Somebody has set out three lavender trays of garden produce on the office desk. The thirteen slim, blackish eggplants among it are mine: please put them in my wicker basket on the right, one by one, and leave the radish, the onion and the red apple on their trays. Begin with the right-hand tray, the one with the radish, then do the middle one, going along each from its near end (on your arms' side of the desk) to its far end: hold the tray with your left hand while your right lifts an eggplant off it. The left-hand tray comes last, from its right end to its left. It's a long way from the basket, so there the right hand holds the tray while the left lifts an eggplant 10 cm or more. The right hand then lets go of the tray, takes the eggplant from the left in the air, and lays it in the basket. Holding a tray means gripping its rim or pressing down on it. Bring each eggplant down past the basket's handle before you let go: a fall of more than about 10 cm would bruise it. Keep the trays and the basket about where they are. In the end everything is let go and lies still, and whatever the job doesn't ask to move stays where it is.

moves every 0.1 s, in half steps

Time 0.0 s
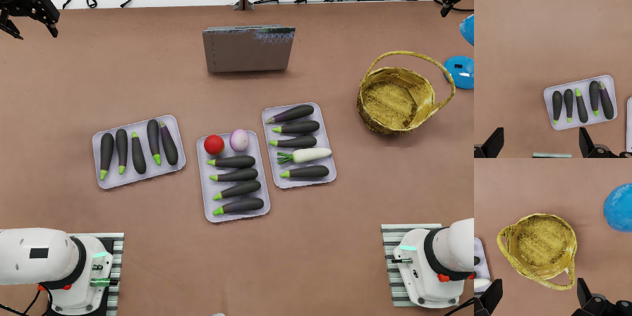C571 R639660402501600492600499502088e638587287 L378654383498599487600502502088e379587274

R476498489500492500460 L524512505500496500460
R451496476502484500460 L546522510498492502460
R432504457502476500460 L570538509498486502460
R422512441504472500466 L584548509500484502460
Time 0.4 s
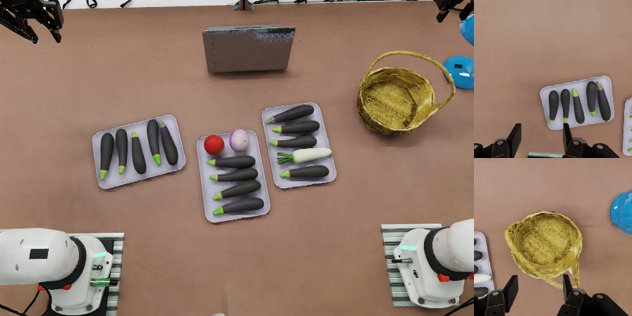C571 R632661400502600492600499510052e637587286 L383658383497599486600504505050e379587275

R425516429506470500482 L588554505500482500460
R450508440508478498491 L564540502500486500460
R454512438508478498500 L562538500500486498468
R454516438508476498500 L566538501500484498484
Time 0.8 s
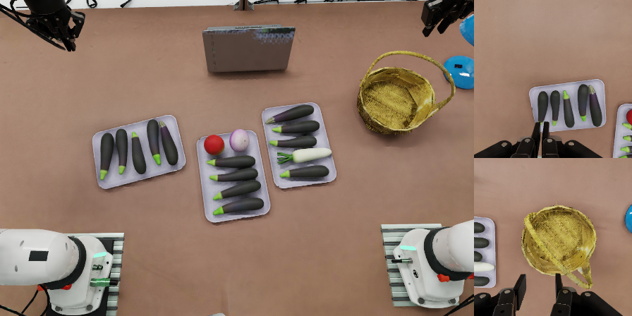C571 R622664393502600493597500522039e636585279 L393665384496599485599505511004e381588277

R446524434508472498500 L578544501500482498493
R458520446508478498500 L564536500500486498500
R456522444508476498500 L568540501500486498500
R454526442508474500500 L572542501500484498500
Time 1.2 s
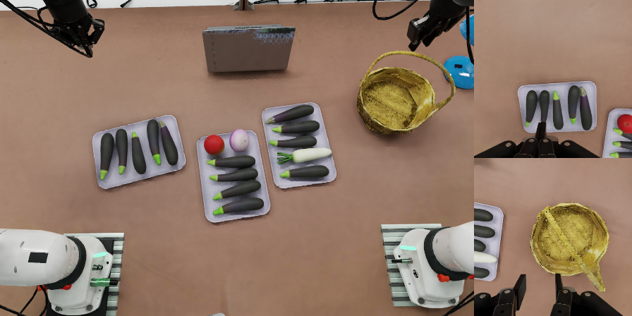C571 R614669386503600494594499535039e635584273 L403671383497599484598506517000e382588279

R446532436508472500500 L580548499500480498500
R460522448508478500500 L564536498500484498500
R458526446508478500500 L566538499500484498500
R454528444510476500500 L570540501500484498500
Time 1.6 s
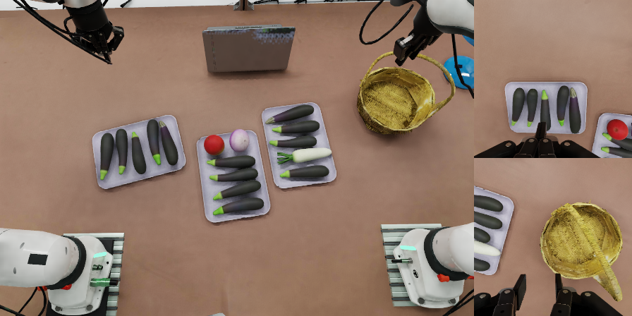C571 R607674379504600496589498546039e635584268 L412677383497599484597507524000e384589281

R446536440510472500500 L580546499500482498500
R458526450508478500500 L566538501500486498500
R458530448508478502500 L568540499498484498500
R458532448508476502500 L572542501498482498500
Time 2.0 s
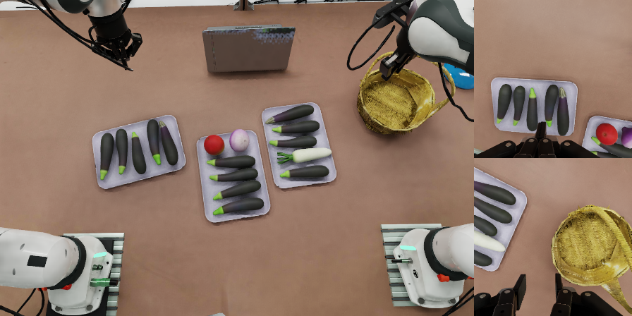C571 R599680372505600498582497557039e635584264 L422683382497598483595508530000e386590284

R450540444508472502500 L582546501498480500500
R462528453508478502500 L566536501500486498500
R458530450508478502500 L570538501498486498500
R456532448508476504500 L572538503498484498500
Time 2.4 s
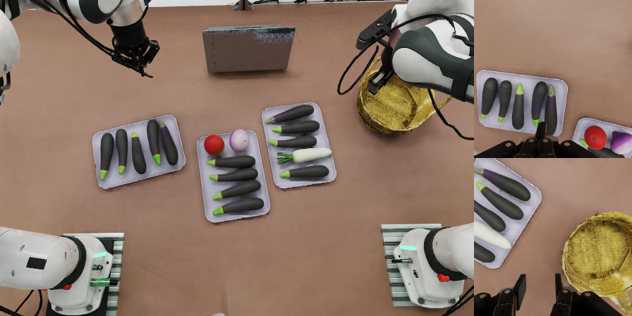C571 R592687366505600500574496567039e635584261 L431690382497598482593509536000e388592288

R448538444508472504500 L582542503498480498500
R460528452506480504500 L568532505500484498500
R458530450506480504500 L572534507498484498500
R456532450506478504500 L576536507498484498500
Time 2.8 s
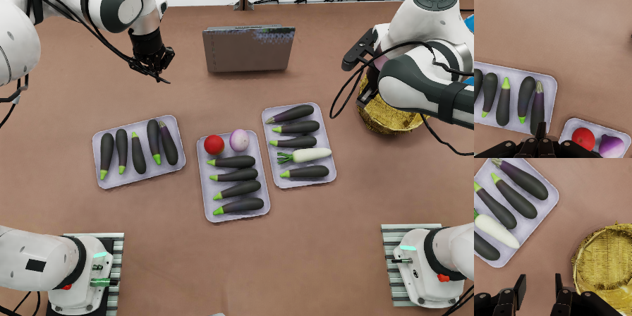C571 R585694360506600502565495576039e635584260 L441697381497598481590510542000e390594292

R448538444508474504500 L586542507498482498500
R460528452506480504500 L570532507498484498500
R458530450506478506500 L574536507498484498500
R456532450506476506500 L576538507498482498500
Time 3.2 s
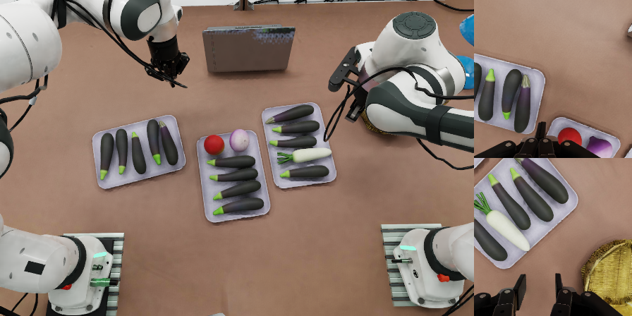C571 R579701354505600504555494583039e634584259 L450703380498598480587511547000e394597296

R448538446506472506500 L586542507498482498500
R458528456506480504500 L570532507498486498500
R456532454504480504500 L574534507498484498500
R452538454504478504500 L578538507498482500500
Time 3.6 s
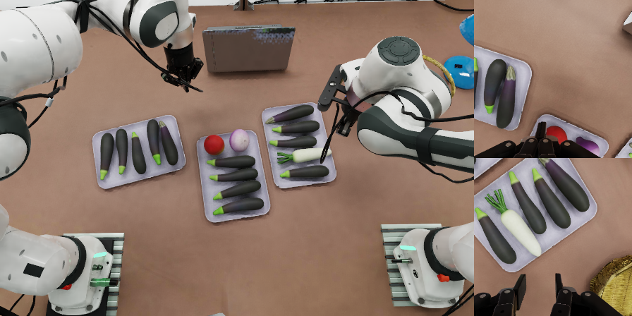C571 R572706347504600506545492589039e634584259 L460709380499598480584512553000e397601301

R444546450504474504500 L586544507498480500500
R455540460504480504500 L570534507498486500500
R453544460502478504500 L574536507498486500500
R449548460502476502500 L576538509498484500500
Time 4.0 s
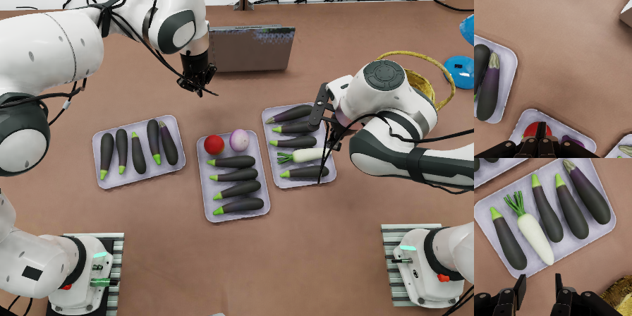C571 R566712340502600508534491594039e632584260 L470716379499598478580514558000e402605305

R442554454504472502500 L584544509500482500500
R453544464502478502500 L568534509500486500500
R455546462504476500500 L570538509500486500500
R455548464504474500500 L574540509500484500500
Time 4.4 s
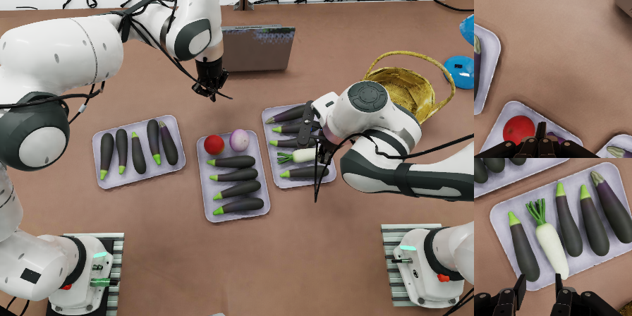C571 R558719334501600509523491597039e629584263 L479722378500597478576514563000e407610309

R448554458506470500500 L582546511500482500500
R459544466504478500500 L566536511500486500500
R457548462504478500500 L570540511500486502500
R455550460504476500500 L572542511500484502500
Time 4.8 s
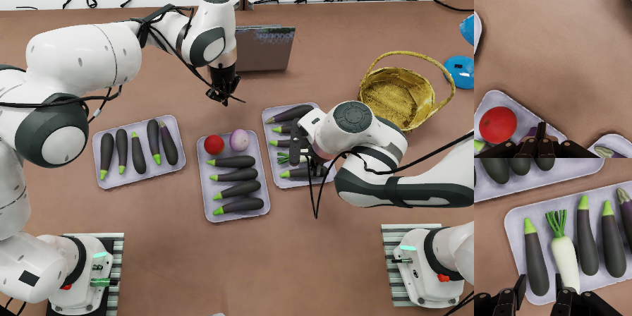C571 R552726328500600510509490599039e625585268 L489728378501597477572515568000e412617312

R448556452506474502500 L580548511500482502500
R457546460504482502500 L564538512500486502500
R473530473502492502500 L568542513500486502500
R488516490 L572544513500484502500
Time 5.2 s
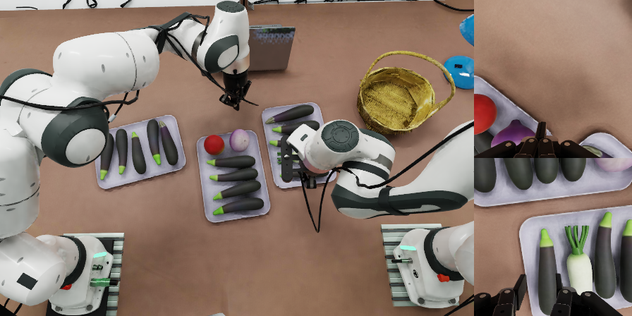C571 R547732322499599510499490599039e622586273 L498735377502597476567517572000e417624315

R494504500 L576546511500484502500
R496498502 L564538510500486502500
R496498502 L561530514500490502500
R496498502 L555520518500492502500
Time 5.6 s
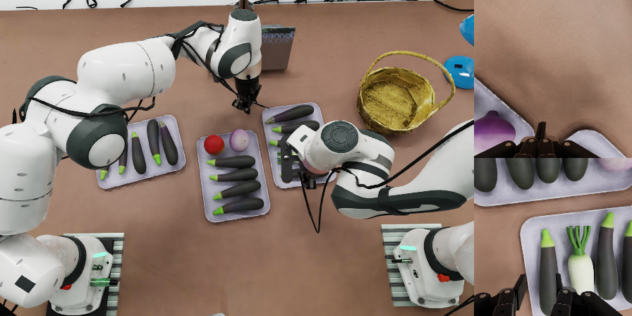C571 R547733322499599510498490599039e621586273 L507741377503597476563517576000e423633317

R496498502 L549512520500494502500
R496498502 L543508518
L537506517
L529506515
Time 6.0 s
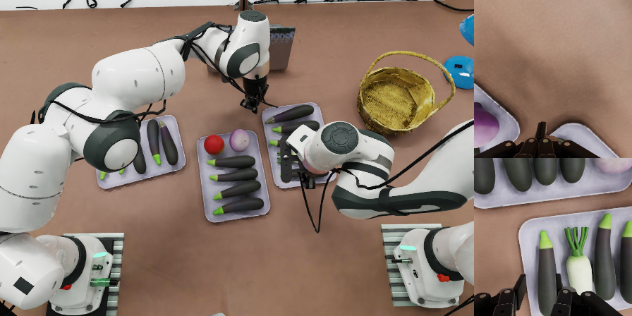C571 R547733322498599511499489599039e621586273 L513743379504597476563517576000e426640318

L526504513
L522504513
L522504511502496504500
L520502511502496504500
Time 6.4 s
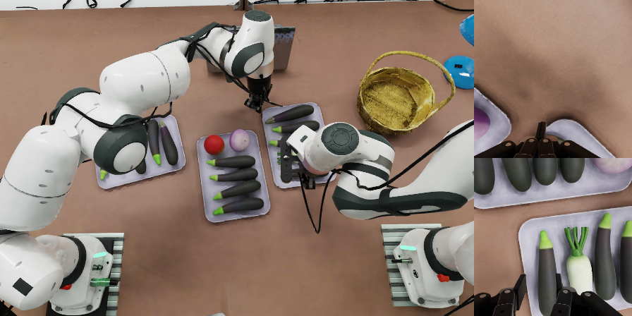C571 R547733322498599512500488599039e621586273 L517744379505597475562516576000e428645318

L516502509502496504500
L510500508
L504498508
L500496506
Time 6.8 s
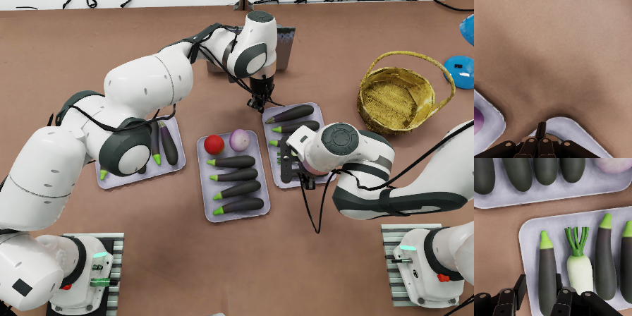C571 R547733322498599512499488599039e621586273 L519745380505597476562516577000e430647318

L498496506
L498494504
L500496504
hold
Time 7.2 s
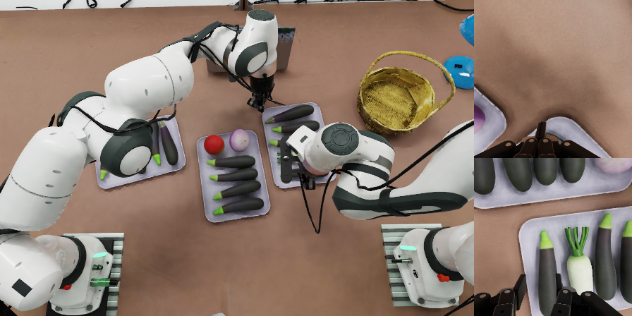C571 R547733322498599512499488599039e621586273 L519744380504597476561517577000e430648318

hold
L498502502
L496502502
hold
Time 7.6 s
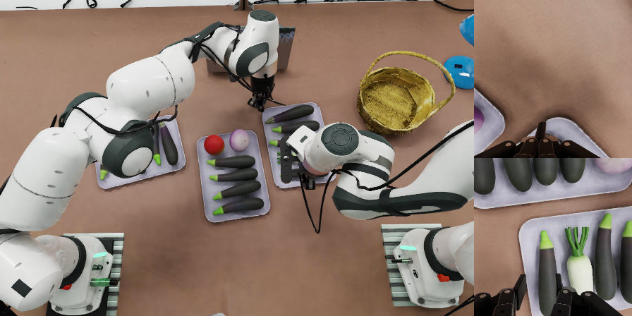C571 R547733322498599512499488599039e621586274 L519745380503597476561517578000e430649318

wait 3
R498516508500492500500 L502510500
R495532516500486500500 L504524500
R497558516500488500500 L504530502
R499582514496494502500 L506532502
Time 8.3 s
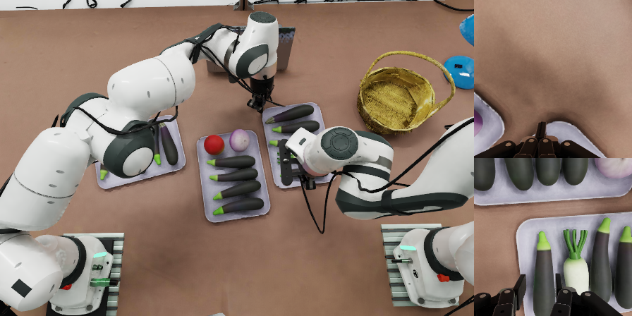C571 R547735323498599515493485599039e620587276 L518747380502597476561518578000e431650318

R502594510494498502500 L508530504
R502596508492500502500 L508526504
R498584508492502500500 L510520504
R492570510492502500500 L510514506
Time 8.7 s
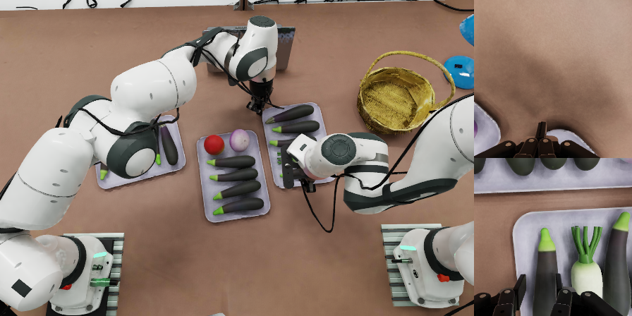C571 R549746323497599514493486599039e616591286 L517750380502597475560519578000e431652318

R486554511 L512512506
R485546513 L512512506
R490540508 L512512506
R492536506 L510512506
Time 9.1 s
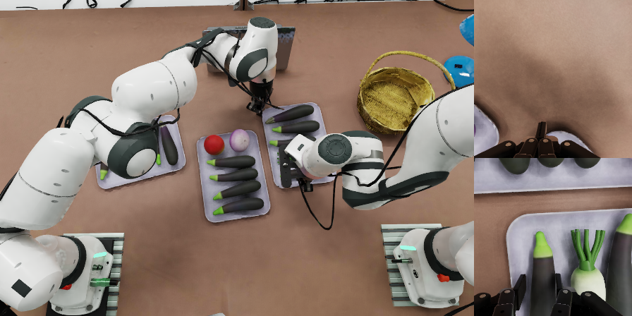C571 R548750324496599513493487599039e613593291 L518751380502597475560519577000e431653318

R494532504496500498461 L512514508
R494526506498500498461 L512514508
R492520510498502500461 L512514508
R494518510498502500471 L510516506
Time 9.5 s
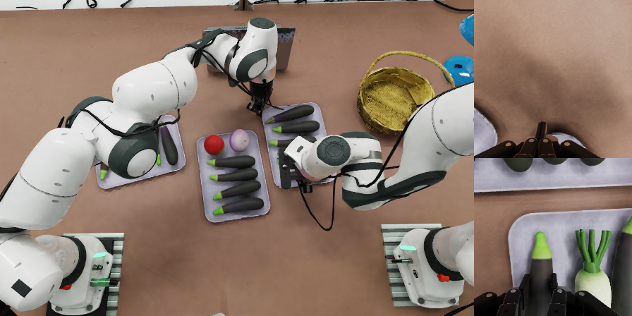C571 R548751323497599513493487599029e612594292 L518752380502597475560519578000e431654318

R494516510498502500471 L510516504
R494516510498500500471 L510514504
R494516510 L510514504
R496514510 L510514504
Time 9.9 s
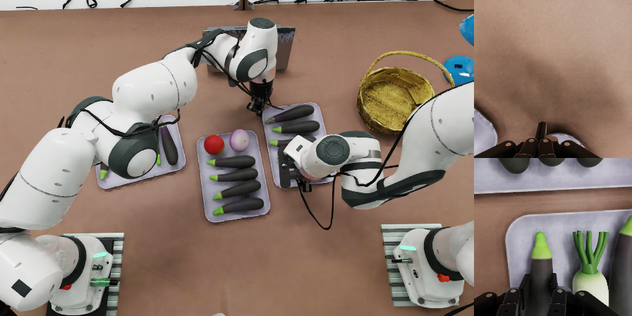C571 R547751324496599513493486599029e612594292 L518752380502597475560519578000e431654318

R500496506 L510514504
R504478502 L510514504
R516450503 L508514502
R526422505 L506514500
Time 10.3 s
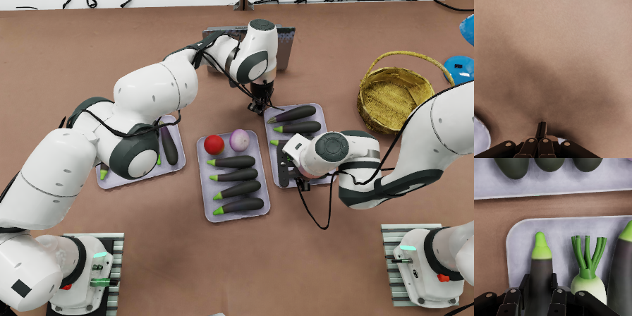C571 R546750324495599511494489599029e613593291 L519754381503597476560517578000e431654318

R534416509 L502506498
R559406518504498494490 L500492500
R575408519504500494490 L498492500
R581414519504500494490 L498492500
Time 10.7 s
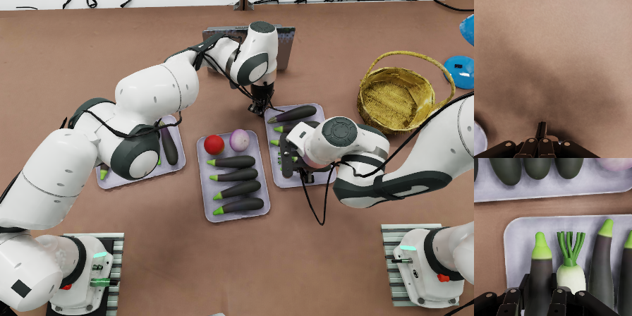C571 R548740328495599510494490599029e618589283 L519755381503597477561517578000e432655318

R570434511504498494490 L498492500
R562444508504498494490 L498492500
R552452506 L498492500
R546456508 L498492500
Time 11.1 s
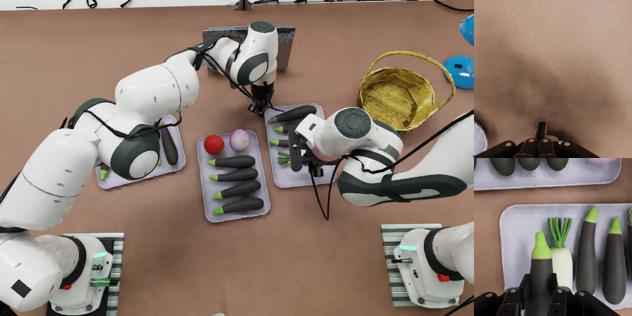C571 R552733331495599512494488599029e623586275 L519754381503597477561517578000e432655318

R544458510 L498494500
R542460508 L496494498
R540462506 L496496498
R538464503 L496496498
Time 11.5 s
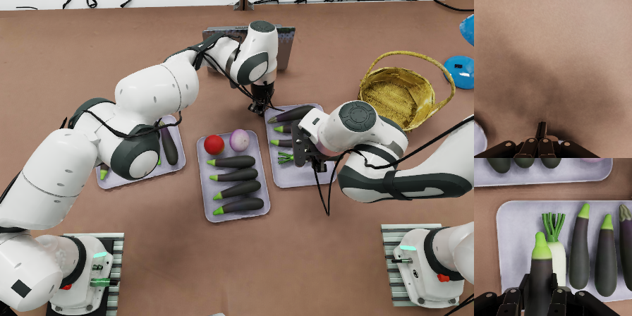C571 R554730333496599512494488599029e624585273 L519754381503597477561516578000e432655318

R536466503 L496496498
R536466503 L496496498
R534470499 L496496498
R530474497 L496498498
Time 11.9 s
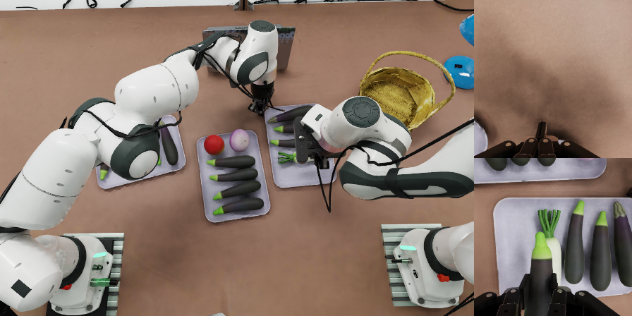C571 R556728335496599512494487599029e625585271 L519754381503597477561517578000e432655318

R526478493 L498498498
R526480491
R526480491
R526480491
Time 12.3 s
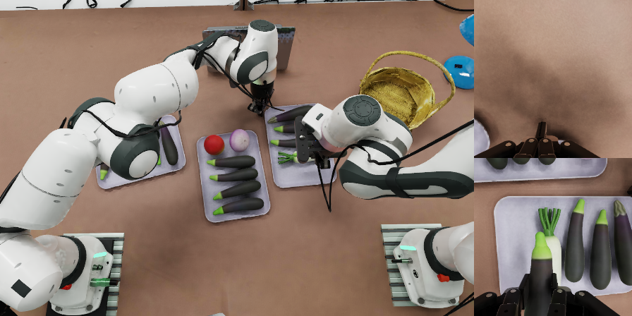C571 R556727335497599511493488599029e626585270 L519754381503597476561517578000e432655318

R522480493
R516484497
R510488498
R504494498
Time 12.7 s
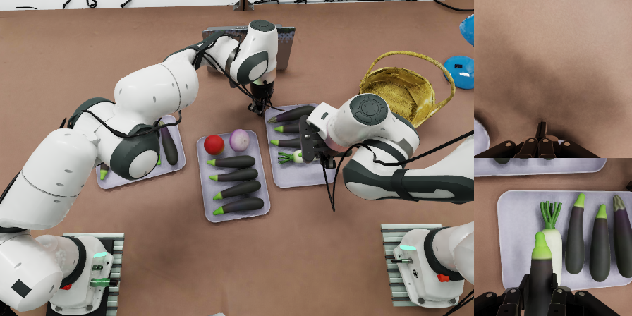C571 R559725334497599512493488599029e628584266 L519754381503597476561517578000e432655318

hold
R496504500
R494504500
R494504502
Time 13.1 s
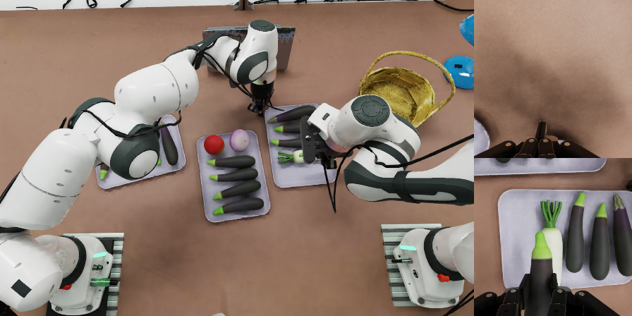C571 R560725334497599512493487599029e628584265 L519754381503597476561517578000e432655318

R494504502
R494504502
R494504502
R494504502
R494504502
R524502513498492498490 L500506498
R551502524496486494490 L500510498
R557502526496486494490 L500512498
R573498531496484492490 L500512498
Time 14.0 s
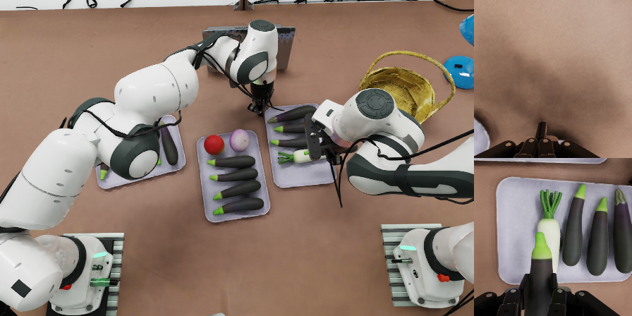C571 R565725337499599511487489599029e629584266 L519754381503597476561517578000e432655318

R583496531496480490490 L500512498
R593494532498476488490 L500512498
R577492525500482490490 L500512498
R581488525500480490490 L502510500
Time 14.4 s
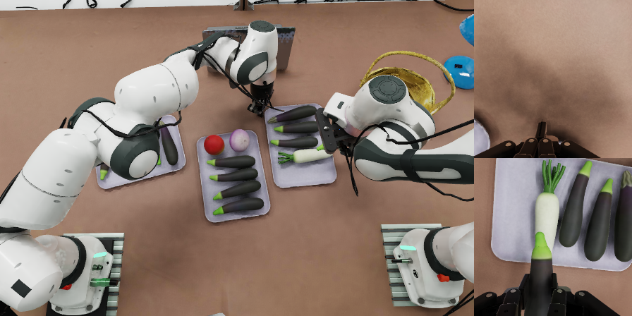C571 R575726342501600507477493597029e630584267 L519754380503597476561518577000e432655318

R589486527502478488490 L502508502
R601482534503474486490 L504506504
R587484527504480488490 L504504504
R589484527503478486490 L504504504
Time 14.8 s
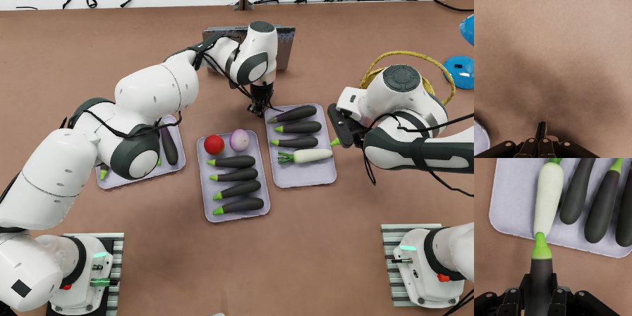C571 R585725347505600506467496594029e632584267 L518755380503597476561518577000e432655318

R591484527503476486490 L504504504
R601484532503474484490 L504504504
R585484525502480488490 L504504504
R587484527503478486490 L504504504
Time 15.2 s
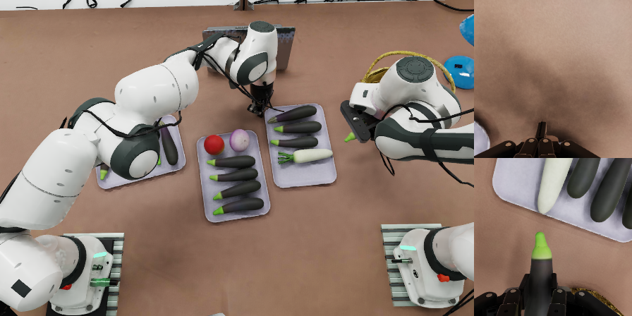C571 R597725352508599506457499590029e633584268 L519755380503597476561518577000e432655318

R589484529503476486490 L502504504
R597484534503474484490 L502504502
R581484529502480488490 L502504502
R581486533501478486490 L500504500
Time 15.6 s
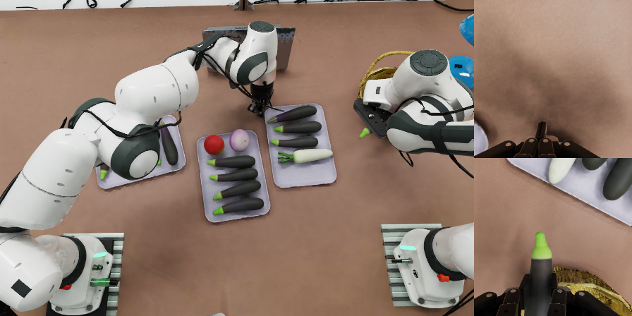C571 R608725356512599506448501585029e634584268 L519755381503597476561517578000e432655318

R583488539501476486490 L500504500
R590490545501474484490 L500504500
R575492539501478486490 L500504500
R574498545499478486490 L500504500
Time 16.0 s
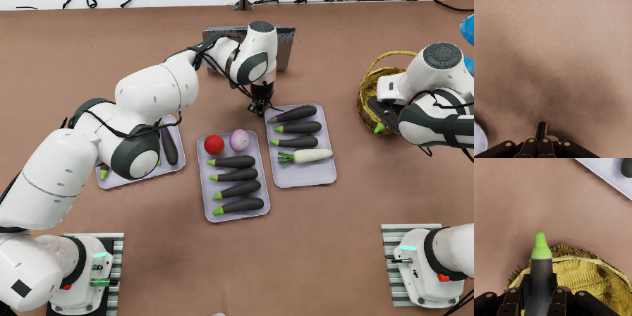C571 R619723361516598508439504579029e636584269 L519755381503597476561517578000e432655318

R576504551499476486490 L500504500
R584508559497474484490 L500504500
R568512551497480486490 L500504500
R566522557496478488490 L500504500
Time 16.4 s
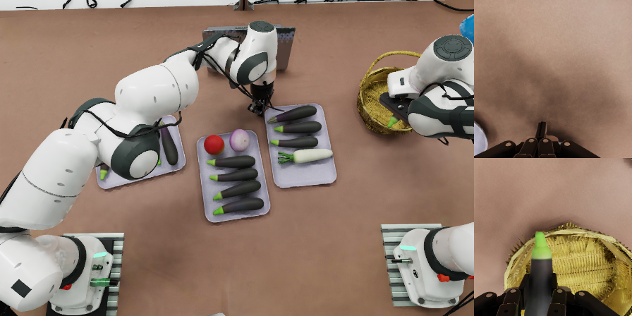C571 R629723367520598508431508572029e636584273 L519755381503597476561517578000e432655318

R566530561497476486490 L500504500
R566534565498476488490 L500504498
R552558558500482490490 L500504498
R538580549500486492490 L498504498
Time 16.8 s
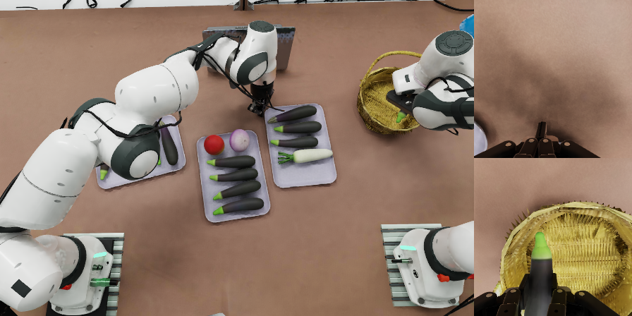C571 R637727374524597509425513565029e637586281 L519755381503597476561517578000e432655318

R521570535500490494490 L498504498
R511580524500494496490 L500504498
R507586518 L498504498
R507568516 L498504498
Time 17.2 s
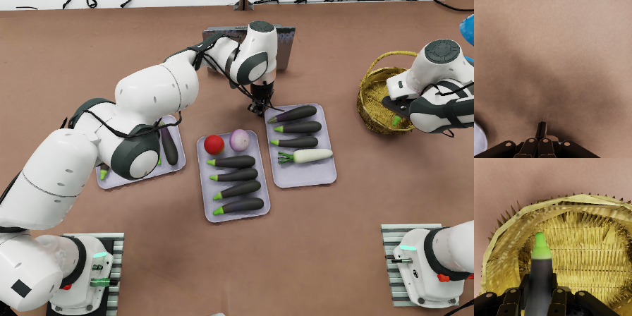C571 R639738375525596508423515563029e636589292 L519755381503597476561517578000e432655318

R510566510 L498504498
R512562510 L498504498
R512546510 L498504498
R512534508 L498504498
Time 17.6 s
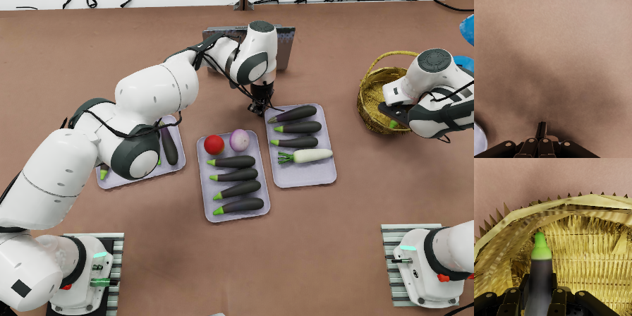C571 R640746375525596508424515563029e636592299 L519755381503597476561517578000e432655318

R510520508506500498514 L498504498
R508512506504500498509 L498504498
R508508504504498498509 L498504498
R510504502504498498506 L498504498
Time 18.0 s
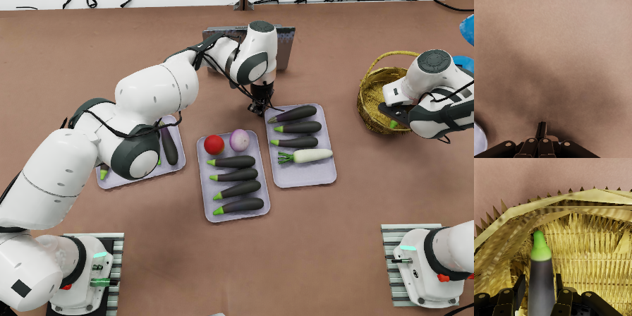C571 R640746376525596508424515563039e636593300 L519755381503597476561517578000e432655318

R512476498 L498504498
R512450494 L498504498
R508422490 L498504498
R505398484 L498504498
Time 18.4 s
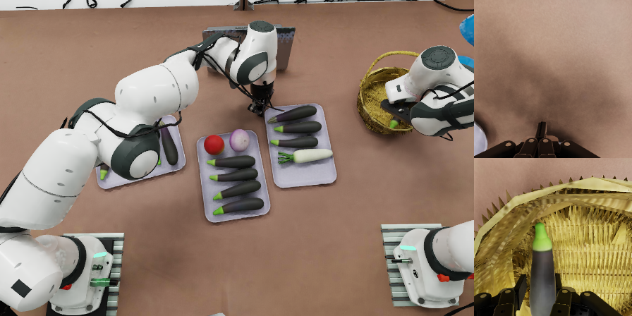C571 R641742377525596509424514563038e637591296 L519755381503597476561517578000e432655318

R499396476 L498504498
R473404465502504502500 L498504498
R452418458500510504500 L498504498
R444436458500512504500 L498504498
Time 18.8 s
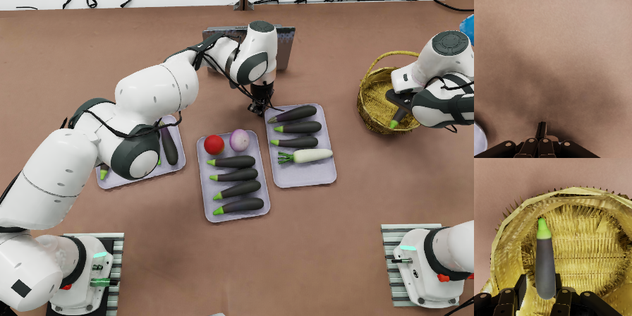C571 R638729376524597509426513566038e636587285 L519755381503597476561517578000e432655318

R427456459500516506500 L498504498
R418472459500520508500 L498504498
R408484458500526510500 L498504498
R429490465500520506500 L498504498
